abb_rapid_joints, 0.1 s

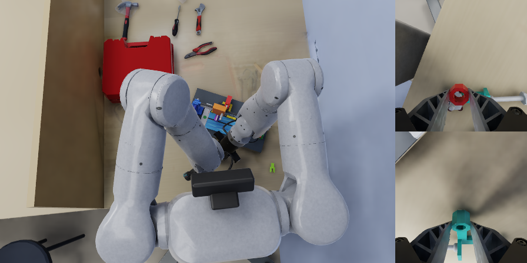R joints 16 -91 -85 -107 -116 28 -3, 226 -50 18, -27 46 -84, -87 -49 1, 20. L joints -29 -106 56 -124 31 -13 -15, 152 11 61, -13 1 -99, 90 43 -11, 22. Camera 22 50 1057, 30 -3 -95, -10 -99 0
T_ROB_R: MoveAbsJ [16.0,-90.7,-85.0,-106.9,-115.8,28.3,-2.9], vmax, fine, tool0;
T_ROB_R: g_MoveTo 20.0;
T_ROB_L: MoveAbsJ [-28.7,-105.6,55.6,-124.4,30.7,-13.0,-15.1], vmax, fine, tool0;
T_ROB_L: g_MoveTo 21.8;

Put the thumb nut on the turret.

T_ROB_R: MoveAbsJ [15.9,-90.9,-84.9,-106.7,-115.8,28.1,-2.7], vmax, fine, tool0;
T_ROB_R: g_MoveTo 0.0;
T_ROB_L: MoveAbsJ [-28.9,-106.7,53.7,-124.9,32.5,-12.4,-17.1], vmax, fine, tool0;
T_ROB_L: g_MoveTo 0.0;
